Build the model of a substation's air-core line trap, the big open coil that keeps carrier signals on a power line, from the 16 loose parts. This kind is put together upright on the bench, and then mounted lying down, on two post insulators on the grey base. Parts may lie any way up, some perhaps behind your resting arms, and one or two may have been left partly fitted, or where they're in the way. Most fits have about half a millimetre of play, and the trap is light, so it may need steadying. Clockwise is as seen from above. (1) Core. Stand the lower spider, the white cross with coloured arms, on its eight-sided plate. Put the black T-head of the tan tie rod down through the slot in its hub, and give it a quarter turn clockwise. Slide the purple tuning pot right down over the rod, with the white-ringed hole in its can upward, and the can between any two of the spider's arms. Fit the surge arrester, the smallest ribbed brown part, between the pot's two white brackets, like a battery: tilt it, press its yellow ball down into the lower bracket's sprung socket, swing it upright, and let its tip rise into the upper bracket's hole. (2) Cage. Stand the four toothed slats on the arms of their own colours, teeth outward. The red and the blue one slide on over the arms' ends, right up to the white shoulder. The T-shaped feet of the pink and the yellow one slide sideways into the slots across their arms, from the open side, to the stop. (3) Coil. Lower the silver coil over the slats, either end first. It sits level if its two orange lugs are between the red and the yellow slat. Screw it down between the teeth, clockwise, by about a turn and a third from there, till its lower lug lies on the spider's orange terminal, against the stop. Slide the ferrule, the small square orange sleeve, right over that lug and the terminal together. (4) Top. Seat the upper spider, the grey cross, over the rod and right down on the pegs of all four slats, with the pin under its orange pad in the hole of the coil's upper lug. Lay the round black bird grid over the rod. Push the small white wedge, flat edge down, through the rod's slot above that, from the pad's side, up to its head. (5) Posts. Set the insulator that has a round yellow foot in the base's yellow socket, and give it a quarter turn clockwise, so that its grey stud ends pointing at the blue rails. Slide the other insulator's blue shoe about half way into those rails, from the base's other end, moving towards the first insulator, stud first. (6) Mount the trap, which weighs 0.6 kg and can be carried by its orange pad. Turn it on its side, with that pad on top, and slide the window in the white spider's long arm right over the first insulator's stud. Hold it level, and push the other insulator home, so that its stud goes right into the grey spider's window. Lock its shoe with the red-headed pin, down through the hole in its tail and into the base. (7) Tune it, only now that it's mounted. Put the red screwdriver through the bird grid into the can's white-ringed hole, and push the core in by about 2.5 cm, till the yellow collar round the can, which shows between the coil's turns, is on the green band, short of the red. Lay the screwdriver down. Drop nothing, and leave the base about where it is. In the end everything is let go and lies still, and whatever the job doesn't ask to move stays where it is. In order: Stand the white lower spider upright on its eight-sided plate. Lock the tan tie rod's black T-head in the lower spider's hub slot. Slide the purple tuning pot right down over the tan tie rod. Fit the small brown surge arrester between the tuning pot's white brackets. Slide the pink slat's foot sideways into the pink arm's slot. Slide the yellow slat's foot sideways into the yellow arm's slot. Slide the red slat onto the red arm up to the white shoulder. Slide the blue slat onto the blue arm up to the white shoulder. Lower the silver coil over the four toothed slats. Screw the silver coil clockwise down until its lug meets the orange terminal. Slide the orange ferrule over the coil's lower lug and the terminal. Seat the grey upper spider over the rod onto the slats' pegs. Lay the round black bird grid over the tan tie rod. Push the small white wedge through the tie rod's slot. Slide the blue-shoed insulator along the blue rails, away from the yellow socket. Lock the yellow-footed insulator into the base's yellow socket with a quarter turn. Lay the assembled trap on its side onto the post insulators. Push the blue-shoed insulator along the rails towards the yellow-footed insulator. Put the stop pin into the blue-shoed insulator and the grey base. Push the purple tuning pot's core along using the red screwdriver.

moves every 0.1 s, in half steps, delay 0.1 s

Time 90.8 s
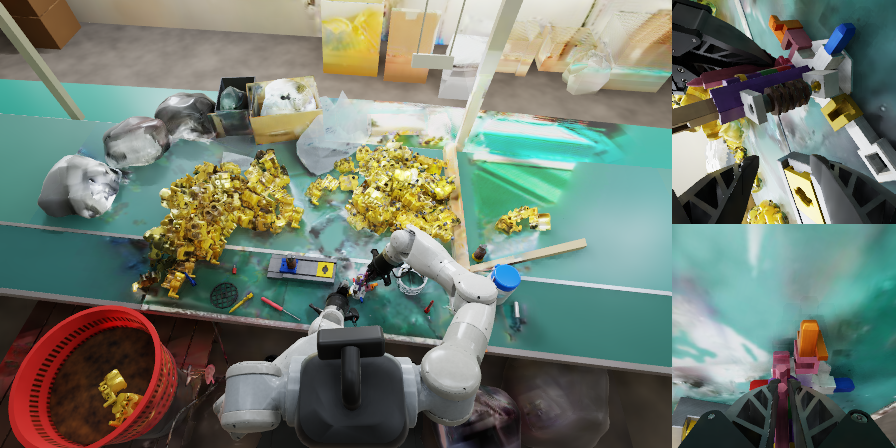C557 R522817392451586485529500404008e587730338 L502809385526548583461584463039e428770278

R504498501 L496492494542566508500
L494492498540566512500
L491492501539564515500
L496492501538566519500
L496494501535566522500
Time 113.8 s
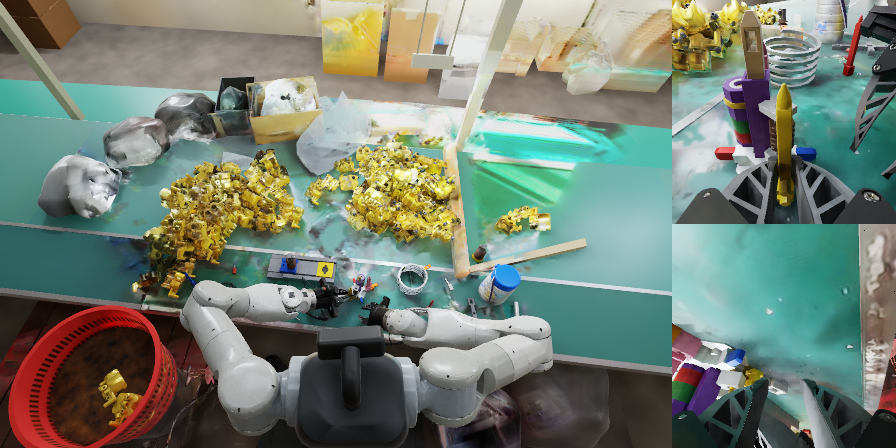C557 R517816363449572547447517417028e613729309 L510815377585545527530499405007e413724332

R511494512489568513500
R510494514495564515500
R509502511496552513500
R506502513500542513500
R505510516501530509500
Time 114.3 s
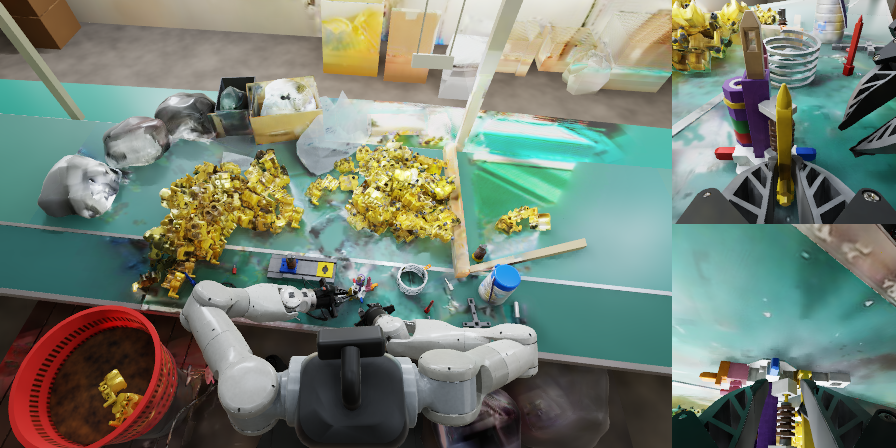C557 R521815367474572565409503459028e609739308 L510815377585545527530499405007e413724332

R501518515500520506500
R499518515501510503500
R498518512
R500510506
hold
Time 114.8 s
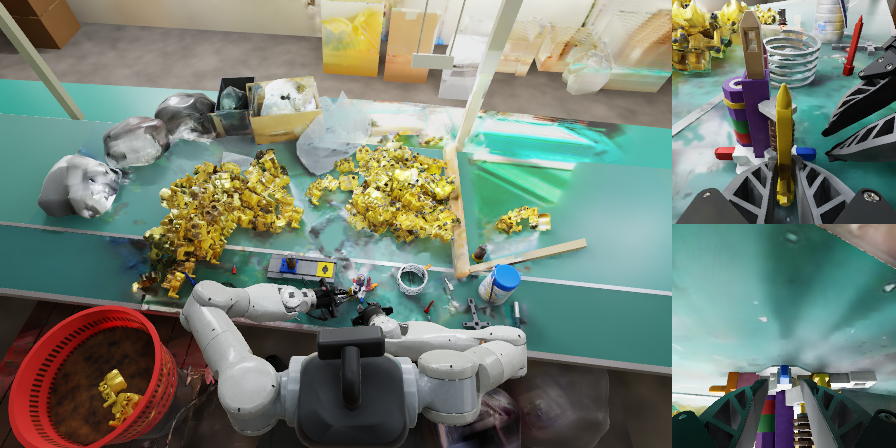C557 R521818371479570568404500471028e605744309 L510815377585545527530499405007e413724332

hold
hold
R494508506
R490516511497498501500
R490522516
R495524521
